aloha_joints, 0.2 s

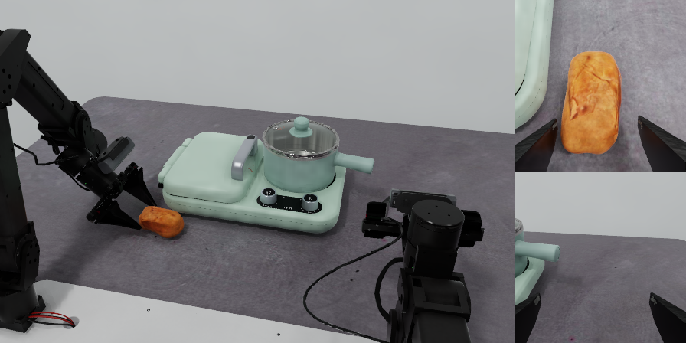R joints 3 2 0 -3 3 -2, 244 -303 154, 99 -1 -11, 0 -100 5, 88. L joints 7 98 46 -41 48 104, 256 205 39, 1 -74 -67, -99 6 -8, 65. Camera -416 -185 615, 82 19 -54, 22 -97 0
[0.123, 1.711, 0.806, -0.723, 0.840, 1.816, 0.74, 0.049, 0.031, -0.001, -0.054, 0.051, -0.041, 1.00]

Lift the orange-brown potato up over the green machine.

[0.076, 1.727, 0.772, -0.597, 0.843, 1.730, 0.69, 0.049, 0.031, -0.001, -0.054, 0.051, -0.041, 1.00]
